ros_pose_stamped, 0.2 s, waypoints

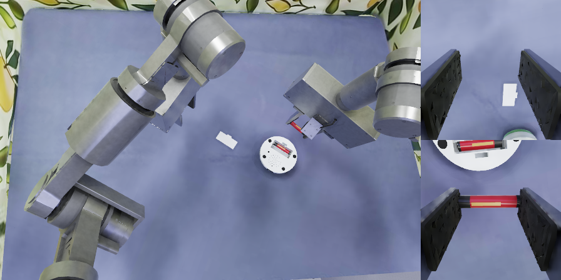R 490 -23 93, 7 8 -99, 69 72 10, 42. L 535 234 111, -4 -5 -100, 78 -62 -1, 40. Camera 293 271 757, 26 -13 -96, -11 -99 10
right_pose: {position: {x: 0.4896, y: -0.0230, z: 0.0930}, orientation: {x: 0.374, y: 0.926, z: 0.049, w: 0.017}}
right_gripper: {position: 0.0418}
left_pose: {position: {x: 0.5349, y: 0.2338, z: 0.1112}, orientation: {x: 0.901, y: 0.433, z: -0.029, w: 0.011}}
left_gripper: {position: 0.0404}

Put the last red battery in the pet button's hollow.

right_pose: {position: {x: 0.4525, y: 0.0053, z: 0.0810}, orientation: {x: 0.333, y: 0.943, z: 0.011, w: -0.004}}
right_gripper: {position: 0.0379}
left_pose: {position: {x: 0.5348, y: 0.2333, z: 0.1103}, orientation: {x: 0.901, y: 0.434, z: -0.031, w: 0.011}}
left_gripper: {position: 0.0400}
